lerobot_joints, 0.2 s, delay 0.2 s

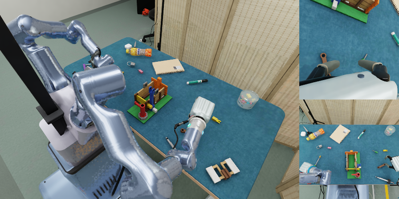R joints -14 -91 64 -83 -156 36 39, 376 -321 164, 29 49 -82, 89 19 42, 36, tips -6 68 134, -4 126 141, -12 86 85, -30 85 81, -49 91 78. L joints -62 -100 -26 -86 -39 111 31, 334 337 64, 12 -4 -99, 31 95 0, 37, tips -8 65 135, -6 125 143, 5 86 86, 23 87 81, 41 93 79. Camera -130 -521 780, 49 47 -73, 68 -73 0
{"right_j1.pos": -13.7, "right_j2.pos": -90.7, "right_j3.pos": 63.6, "right_j4.pos": -82.7, "right_j5.pos": -155.6, "right_j6.pos": 35.9, "right_j7.pos": 38.8, "right_grip.pos": 36, "right_thumb_x.pos": -5.7, "right_thumb_y.pos": 67.7, "right_thumb_z.pos": 134.1, "right_index_x.pos": -4.3, "right_index_y.pos": 125.6, "right_index_z.pos": 141.3, "right_middle_x.pos": -12.1, "right_middle_y.pos": 86.0, "right_middle_z.pos": 85.1, "right_ring_x.pos": -30.1, "right_ring_y.pos": 85.5, "right_ring_z.pos": 80.6, "right_little_x.pos": -49.2, "right_little_y.pos": 91.0, "right_little_z.pos": 77.9, "left_j1.pos": -62.5, "left_j2.pos": -100.0, "left_j3.pos": -25.7, "left_j4.pos": -86.1, "left_j5.pos": -39.1, "left_j6.pos": 111.1, "left_j7.pos": 31.4, "left_grip.pos": 37, "left_thumb_x.pos": -8.3, "left_thumb_y.pos": 65.4, "left_thumb_z.pos": 135.2, "left_index_x.pos": -6.3, "left_index_y.pos": 124.8, "left_index_z.pos": 142.6, "left_middle_x.pos": 4.7, "left_middle_y.pos": 86.0, "left_middle_z.pos": 85.6, "left_ring_x.pos": 22.6, "left_ring_y.pos": 87.0, "left_ring_z.pos": 81.0, "left_little_x.pos": 41.2, "left_little_y.pos": 93.4, "left_little_z.pos": 78.5}

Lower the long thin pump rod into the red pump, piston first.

{"right_j1.pos": -13.7, "right_j2.pos": -90.7, "right_j3.pos": 63.6, "right_j4.pos": -82.7, "right_j5.pos": -155.6, "right_j6.pos": 35.9, "right_j7.pos": 38.8, "right_grip.pos": 39, "right_thumb_x.pos": -5.7, "right_thumb_y.pos": 67.7, "right_thumb_z.pos": 134.1, "right_index_x.pos": -4.3, "right_index_y.pos": 124.8, "right_index_z.pos": 141.1, "right_middle_x.pos": -12.1, "right_middle_y.pos": 85.9, "right_middle_z.pos": 85.2, "right_ring_x.pos": -30.1, "right_ring_y.pos": 85.5, "right_ring_z.pos": 80.6, "right_little_x.pos": -49.2, "right_little_y.pos": 91.0, "right_little_z.pos": 77.9, "left_j1.pos": -62.2, "left_j2.pos": -103.0, "left_j3.pos": -23.9, "left_j4.pos": -81.2, "left_j5.pos": -37.8, "left_j6.pos": 108.2, "left_j7.pos": 31.4, "left_grip.pos": 42, "left_thumb_x.pos": -8.3, "left_thumb_y.pos": 65.4, "left_thumb_z.pos": 135.2, "left_index_x.pos": -6.3, "left_index_y.pos": 124.2, "left_index_z.pos": 142.4, "left_middle_x.pos": 4.7, "left_middle_y.pos": 86.0, "left_middle_z.pos": 85.6, "left_ring_x.pos": 22.6, "left_ring_y.pos": 87.0, "left_ring_z.pos": 81.1, "left_little_x.pos": 41.2, "left_little_y.pos": 93.4, "left_little_z.pos": 78.5}
